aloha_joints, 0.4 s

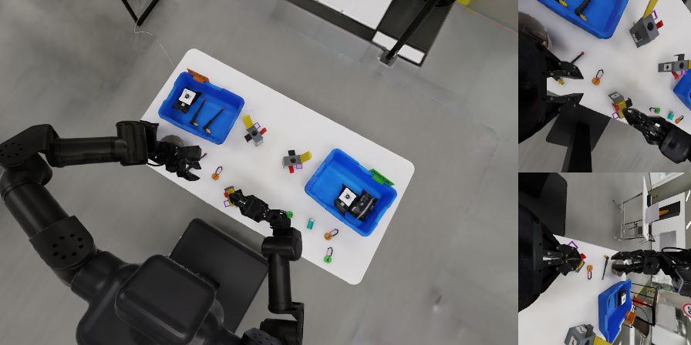R joints -2 -20 28 -108 13 19 66, 310 59 92, -3 84 -54, 100 4 0, 0. L joints -62 76 -80 -125 57 56 -24, 316 234 102, 3 -37 -93, -87 -47 16, 36. Camera 292 -82 1152, 15 9 -98, 52 -85 0
[-1.073, 1.331, -1.392, -2.189, 0.995, 0.970, -0.416, 0.35, -0.043, -0.356, 0.497, -1.883, 0.223, 0.336, 1.156, 0.00]

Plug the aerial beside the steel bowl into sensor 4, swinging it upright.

[-1.044, 1.311, -1.306, -2.116, 1.423, 1.116, 0.021, 0.35, -0.041, -0.359, 0.499, -1.881, 0.227, 0.347, 1.157, 0.00]
